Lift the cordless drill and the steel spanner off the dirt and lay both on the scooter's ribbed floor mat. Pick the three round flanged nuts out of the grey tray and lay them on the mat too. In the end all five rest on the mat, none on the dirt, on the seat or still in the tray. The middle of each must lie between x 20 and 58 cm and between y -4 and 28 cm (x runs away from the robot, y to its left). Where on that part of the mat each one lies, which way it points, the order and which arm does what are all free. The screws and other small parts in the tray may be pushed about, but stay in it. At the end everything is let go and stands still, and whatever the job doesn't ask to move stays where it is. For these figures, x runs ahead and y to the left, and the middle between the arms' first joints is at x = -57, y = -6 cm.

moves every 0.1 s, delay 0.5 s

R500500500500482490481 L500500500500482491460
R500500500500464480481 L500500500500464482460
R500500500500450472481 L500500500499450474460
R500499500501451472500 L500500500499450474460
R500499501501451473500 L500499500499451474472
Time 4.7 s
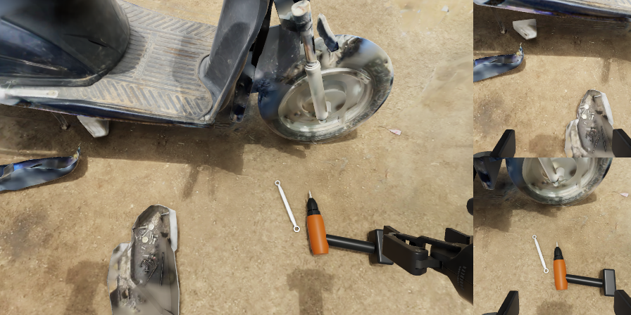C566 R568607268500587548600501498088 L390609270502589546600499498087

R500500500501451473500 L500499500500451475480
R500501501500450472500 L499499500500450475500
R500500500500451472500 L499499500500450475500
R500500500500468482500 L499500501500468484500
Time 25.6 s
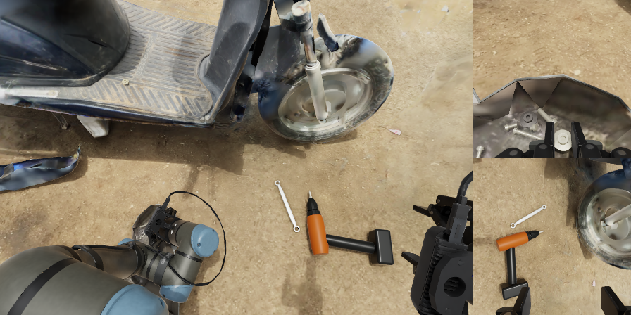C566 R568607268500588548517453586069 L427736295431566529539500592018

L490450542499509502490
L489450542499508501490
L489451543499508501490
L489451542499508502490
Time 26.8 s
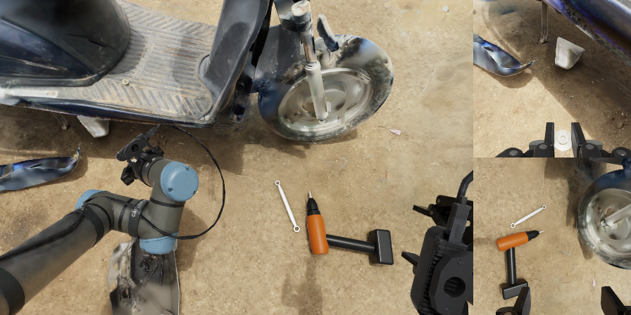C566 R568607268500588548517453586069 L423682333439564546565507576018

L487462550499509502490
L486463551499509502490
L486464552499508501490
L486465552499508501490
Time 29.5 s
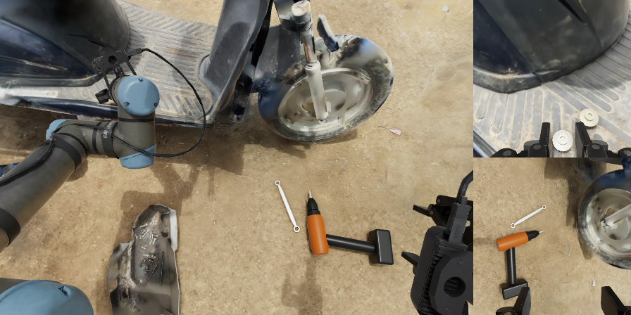C566 R568607268500588548517453586069 L413660378450563559582513556026

L504489488
L500499500
hold
hold
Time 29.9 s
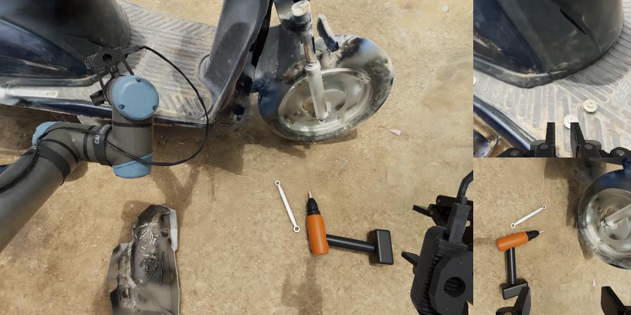C566 R568607268500588548517453586069 L417649367450563559582513556017

L501503498
L503512495500498499500
L507526489499495497500
L512539484499493495500
L515551476498491494500
L517560470499489494500
L518567463499487495500
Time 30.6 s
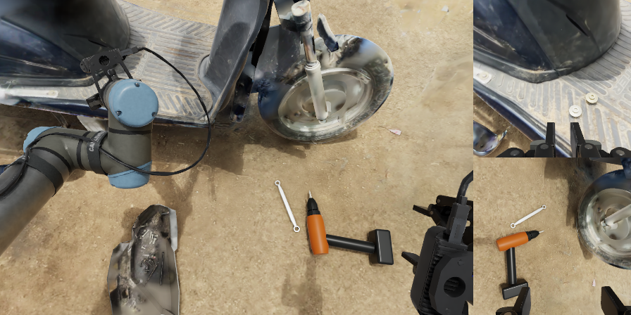C566 R568607268500588548517453586069 L419646362450563559582513556017

L518571456499486495500
L517572450499485495500
L515572444499484496500
L513570440500483497500
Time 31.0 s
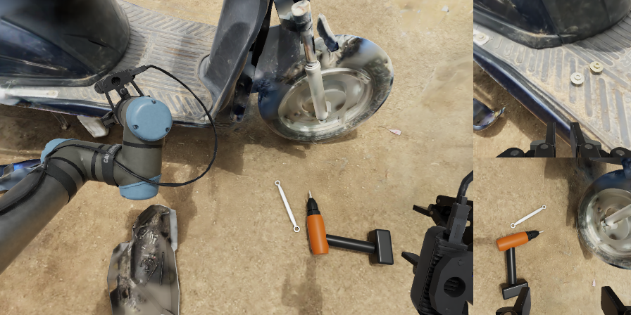C566 R568607268500588548517453586069 L423660356449567553577509563017

L510567436500483499500
L507561434501484500500
L504556434502485501500
L502549436503486502500
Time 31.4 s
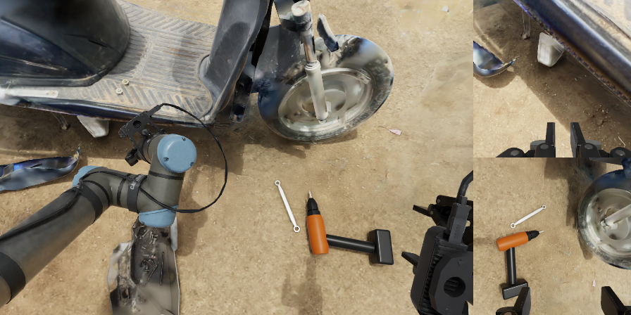C566 R568607268500588548517453586069 L428685340444571543565505576017

L499542440503487502500
L498534445503489503500
L496527451502490503500
L496521460502492503500
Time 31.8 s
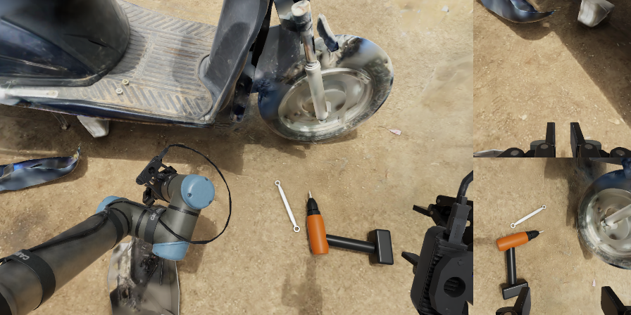C566 R568607268500588548517453586069 L431708317438572531548504588017

L496515470502494502500
L498509481502497501500
L500503492
L500501498
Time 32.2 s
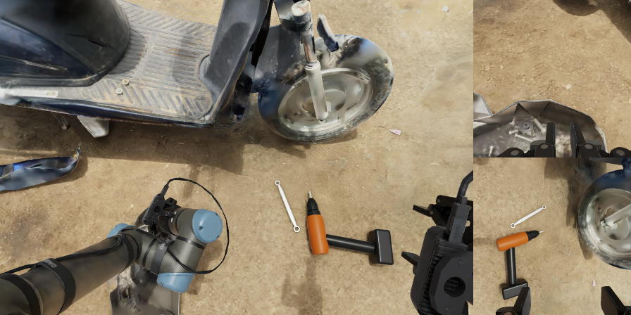C566 R568607268500588548517453586069 L430723296431569523533502594017

hold
hold
hold
hold
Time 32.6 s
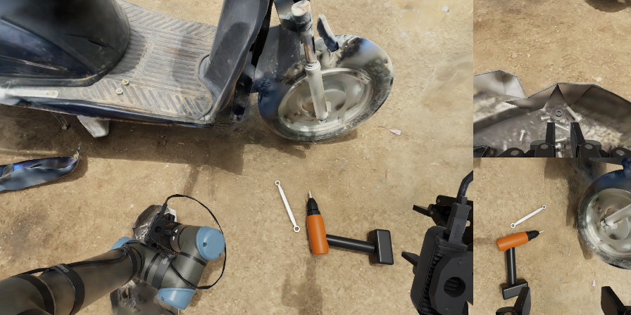C566 R568607268500588548517453586069 L429728286428567520527500596017

L492506502
L475520505
L459532507
L461530504
L478516501
L494504500
hold
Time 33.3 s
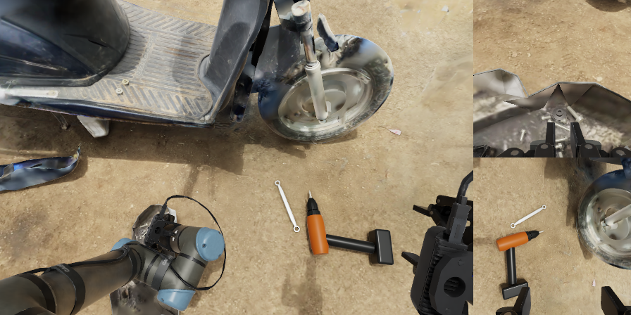C566 R568607268500588548517453586069 L428729286428567520527499596017

hold
hold
hold
L500501501
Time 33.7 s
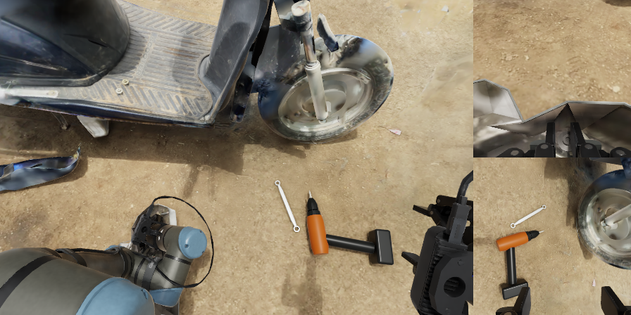C566 R568607268500588548517453586068 L417738288428567520527500596017

L500503501
L500504503500500500507
L500505504500500500507
L500503504500500500506
L501502501499500500509
L502501499499500500509
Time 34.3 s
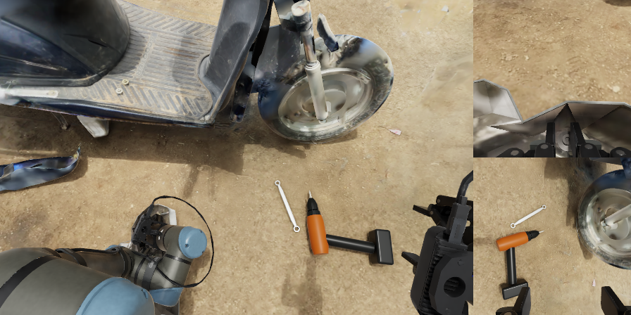C566 R568607268500588548517453586068 L417738288428567520527500596017

L503502498500500500525
L503502499500500500516
L503501500500500500491
L503500500500500500478
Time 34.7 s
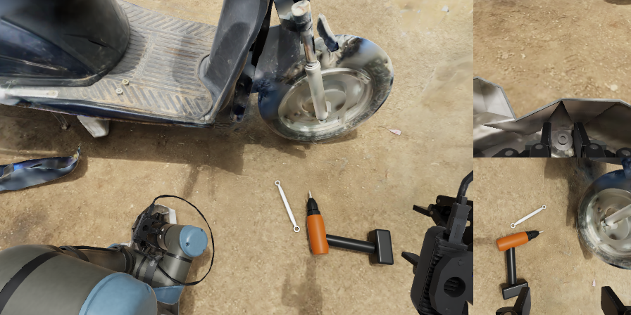C566 R568607268500588548517453586068 L417739289428567520527500596024

L503500501500500500478
L501500501500500500495
L498500501
L497500500
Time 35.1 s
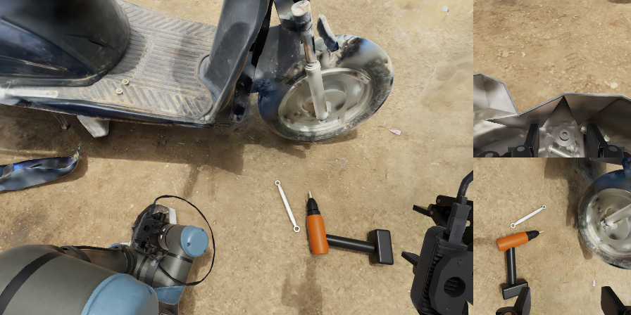C566 R568607268500588548517453586068 L418739289428567520527500596047

L497500500
L497501500
L497501500
L496501500
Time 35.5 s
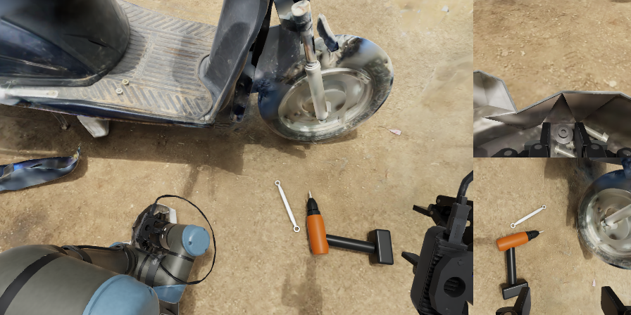C566 R568607268500588548517453586068 L418740289428567520527500596025

L497501499
L498502499
L499503499
L500504500
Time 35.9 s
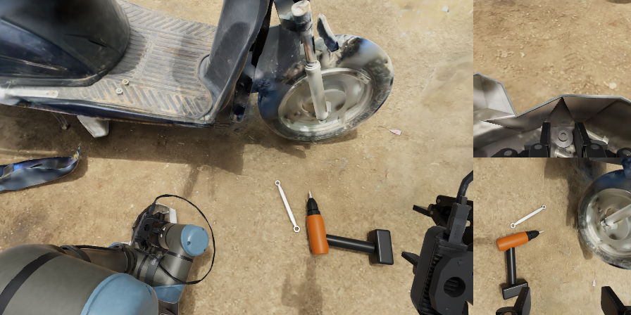C566 R568607268500588548517453586068 L418739289428567520527500596025

L500503500
L500502500500500500475
L500501500500500500475
L500501499500500500476
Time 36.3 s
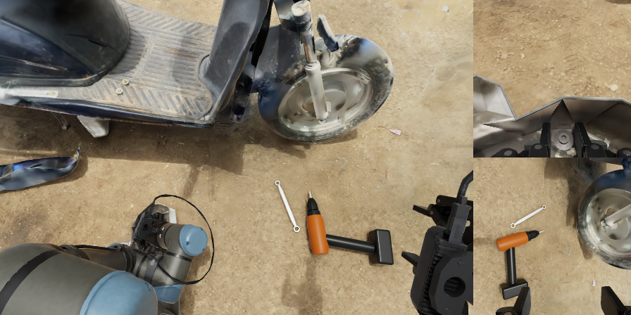C566 R568607268500588548517453586068 L417740289428567520527500596025

L500501499500500500481
L500501499500500500481
L500501499500500500481
hold
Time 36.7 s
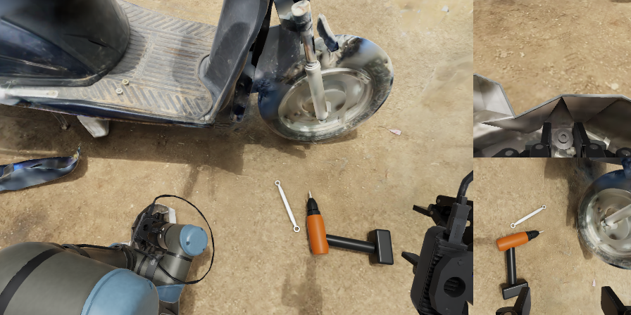C566 R568607268500588548517453586068 L417740289428567520527500596021

hold
hold
hold
hold
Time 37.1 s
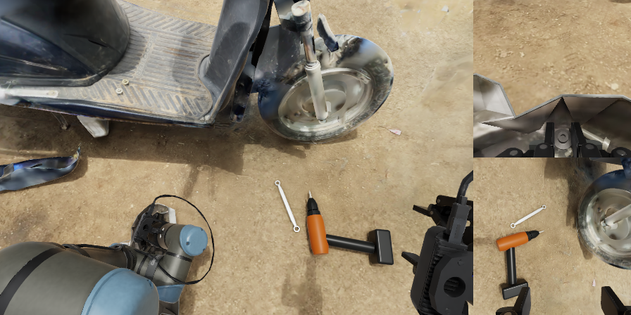C566 R568607268500588548517453586068 L417740289428567520527500596018

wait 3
L504490499
L507478498
L512459505499503500490
L513449512499507500490
L511443525499510501490
L508445532499510501490
L503447541499510502490
L501449544499511502490
L499451547499511502490
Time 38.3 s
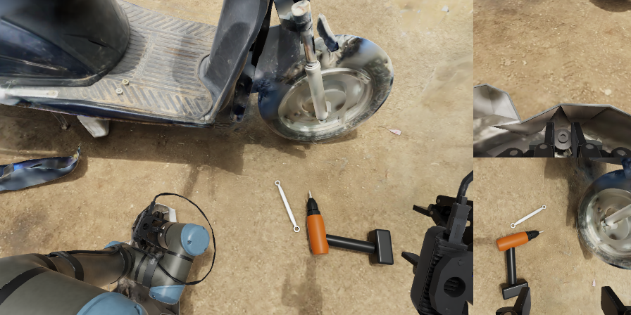C566 R568607268500588548517453586068 L419731290428567521528501596018

L500452547499511501490
L499452548499510501490
L499453548499510501490
L499453549499510502490
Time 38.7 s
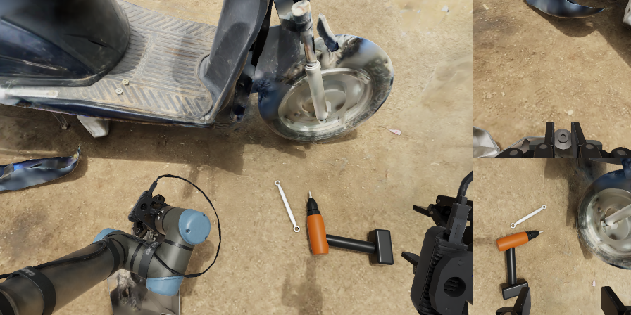C566 R568607268500588548517453586068 L422712301430566529540503591018

L499454549499510502490
L499455549499510502490
L499455550499510501490
L499456551499510501490
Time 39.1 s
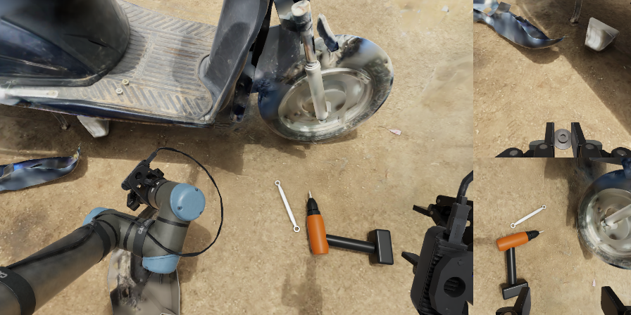C566 R568607268500588548517453586068 L422695318434565537552505585018

L499457552499511501490
L499460552499511502490
L499461553498511502490
L499462554498510502490
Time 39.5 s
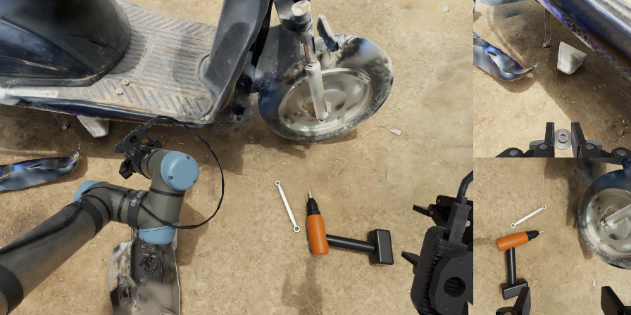C566 R568607268500588548517453586068 L423679336437564544562507578018

L499463555498510501490
L499464555499510501490
L499464555499510502490
L499478535499506501490
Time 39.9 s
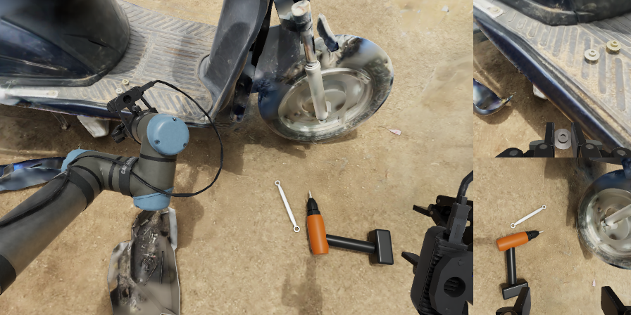C566 R568607268500588548517453586068 L423664355443564552572509569018

L499491515
hold
hold
hold
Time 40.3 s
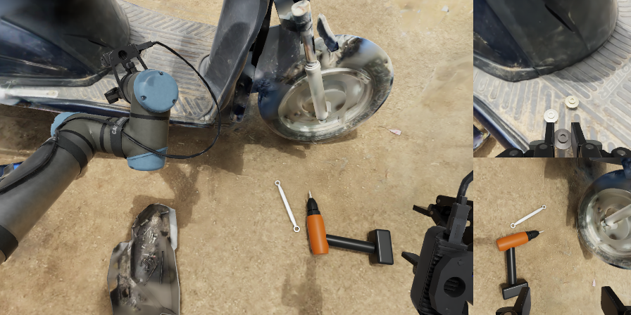C566 R568607268500588548517453586068 L423650374449564557580512559018

L500517500
L500550500
L500566499501500501490
L500546499
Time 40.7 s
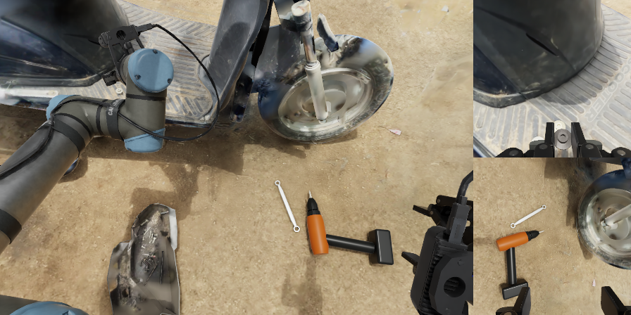C566 R568607268500588548517453586068 L423647381450564559582513556018

L500515499
hold
hold
hold
hold
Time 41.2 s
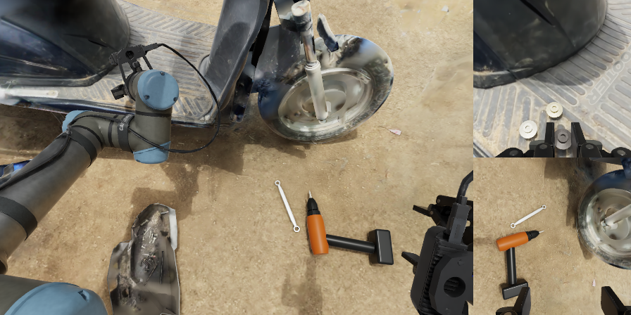C566 R568607268500588548517453586068 L423662381450563559582513556018

L501498500500500500514
L501496499500500500507
L502484492500501499507
L503472484
L494464470498504497500
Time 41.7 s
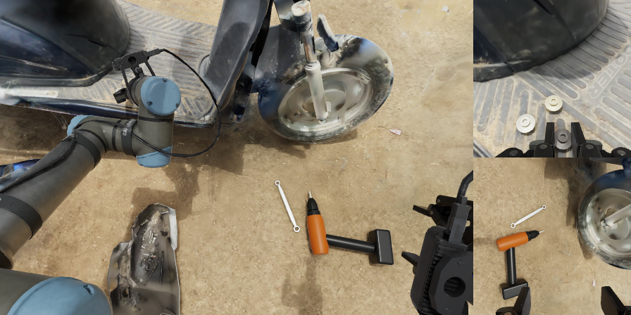C566 R568607268500588548517453586068 L423664380450563559582513556018

L484464462497507496500
L474463455496510495500
L472462455496510495500
L472462454496510495500
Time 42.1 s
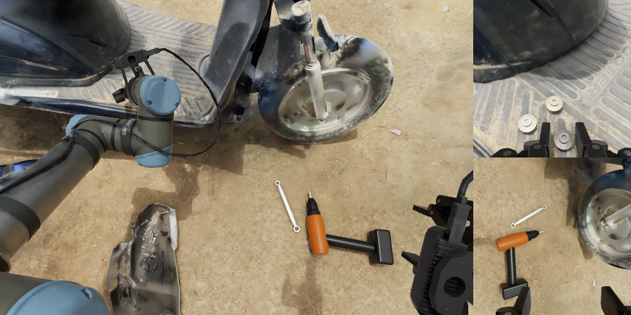C566 R568607268500588548517453586068 L423661379450563559582513555026

L472463454496510494500
L473463454497510494500
L472463454497510494500
L472463453496510495500
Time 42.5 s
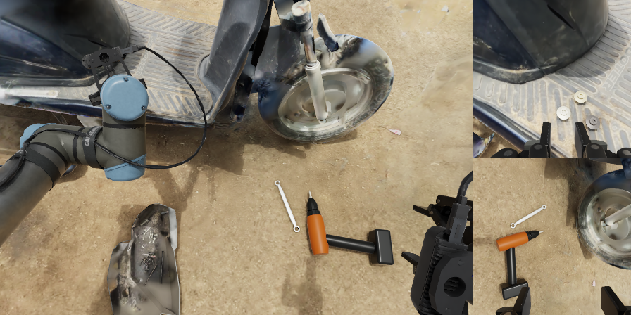C566 R568607268500588548517453586068 L418648366459568561587511547025

L472463453496510495500
L473463454496510495500
L473464454497510495500
L482477470498507497500
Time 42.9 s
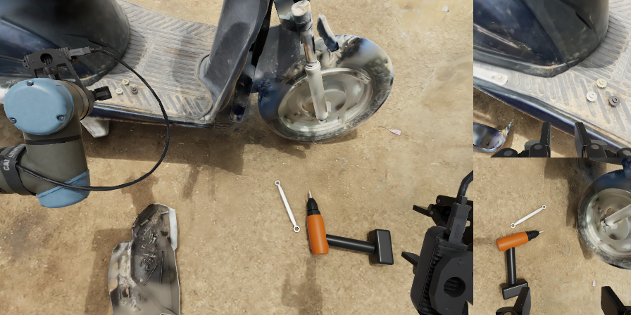C566 R568607268500588548517453586068 L408635349472573562593506535025

L492490487499503498500
hold
hold
hold
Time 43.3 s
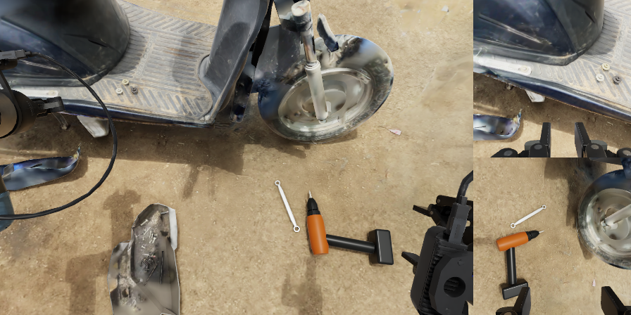C566 R568607268500588548517453586068 L398622333484578561597502523025

hold
R500504503499499500500
R500517512497498500500
R502536526493497500500
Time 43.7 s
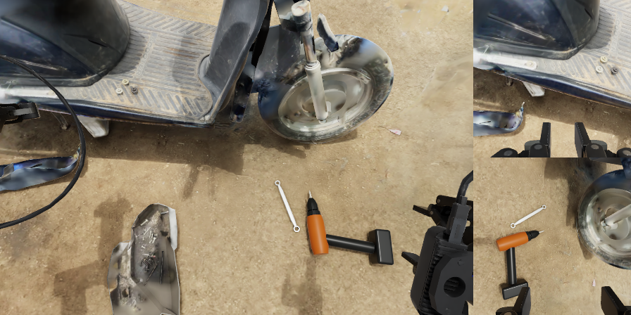C566 R568607268500588548517453586068 L395618327489579560598500518025

R507558537490497502500
R515578544487496504500
R526596544486495506500
R537611539486495509500
R546622527488495512500
R552627513490496515500
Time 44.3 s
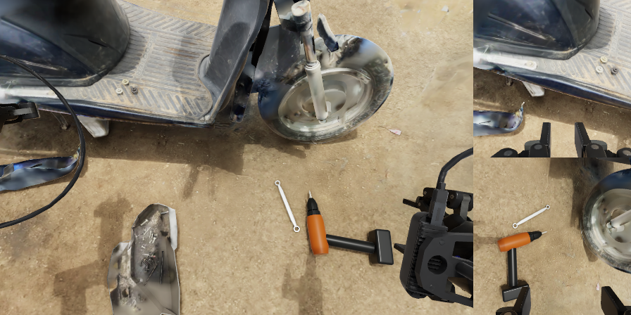C566 R568615274499590544515457589068 L395618328489579560598500519025

R554627497493496516500
R552621483496498517500
R546610471499499517500
R537595465501500515500
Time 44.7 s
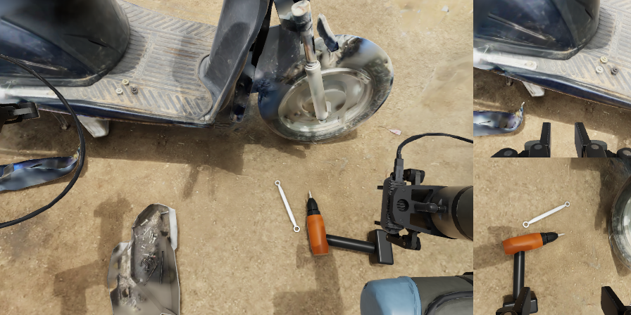C566 R578649289489595528513473596068 L395618328489579560598500519025

R527576465502501513500
R518556470502501510500
R510534480502501507500
R504515490
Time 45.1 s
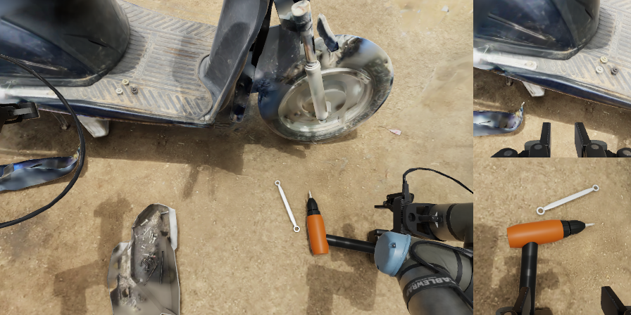C566 R597694287468593520513483598068 L395618328489579560598500519025

R500504497
hold
hold
hold
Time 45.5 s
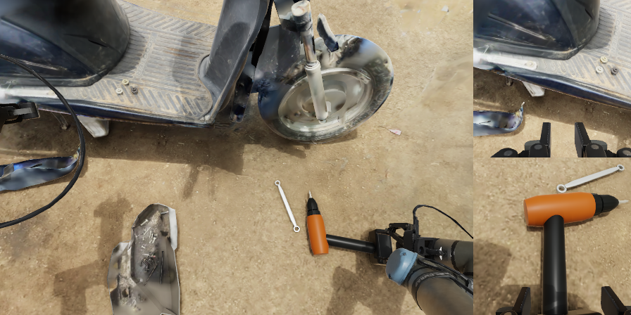C566 R607719276455586523517483597068 L395618328489579560598500519025

R497506503
R489520509
R478538515
R468550517499501500500
R464553515
R466546510
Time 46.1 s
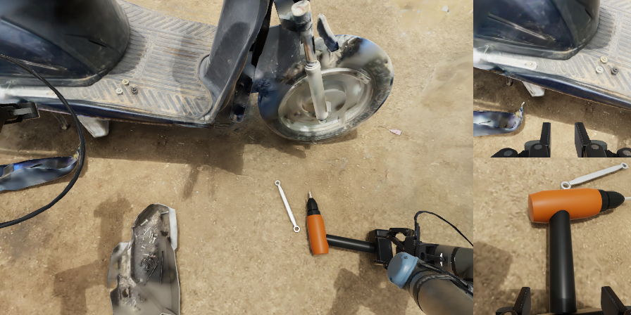C566 R607722274453585524517483597068 L395618328489579560598500519025

R476532505
R488515501
R497505500
hold
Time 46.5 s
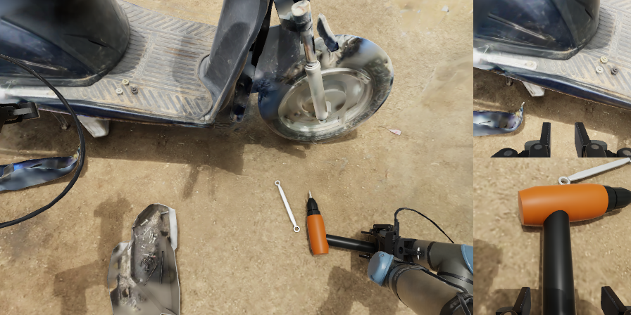C566 R600735279454585524518483597068 L395618328489579560598500519025

hold
hold
hold
R500500500500500500460
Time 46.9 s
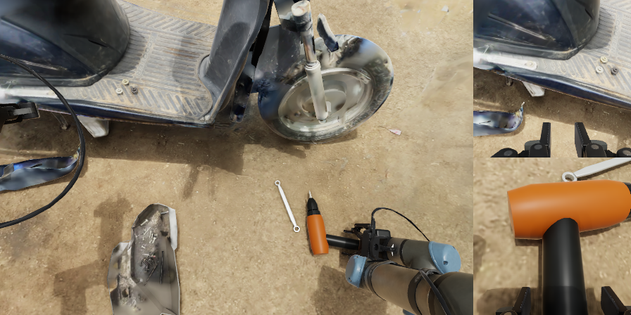C566 R592745282454585524518483597068 L395618328489579560598500519025

R500500500500500500460
R500500500500500500460
R500500500500500500460
R500500501500500500460
R500500500500500500460
R500500500500500500460
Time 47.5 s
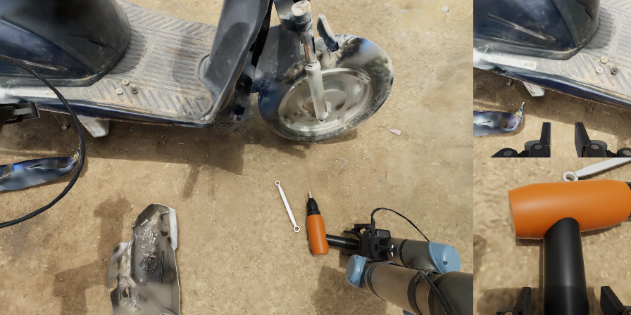C566 R592745281454585523518483597060 L395618328489579560598500519025

hold
R499491500
R497482500
R484467501500503500490
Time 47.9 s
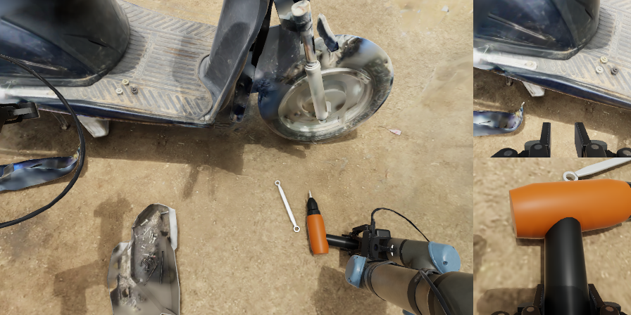C566 R592745281454586523518483597041 L395618328489579560598500519025

R473459501500506501490
R457455501500510501490
R451457501500511502490
R444460501500511502490
R445461502500510502490
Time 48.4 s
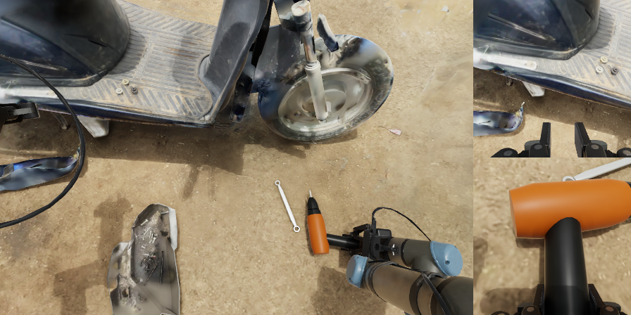C566 R591742281454586523518484597041 L395618328489579560598500519025

R444461501500510501490
R443461501500510501490
R443461501500511501490
R443462501500511502490
